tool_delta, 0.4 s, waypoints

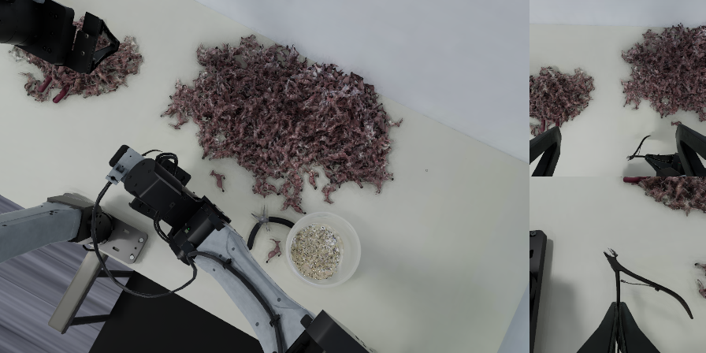R -231 670 102, -63 66 42, 56 1 83, 4. L -248 439 267, 23 88 41, 89 -2 -46, 98. Camera 753, 0 99 15, 100 0 0

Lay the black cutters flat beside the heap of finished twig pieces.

R497507542491491506497 L500500500
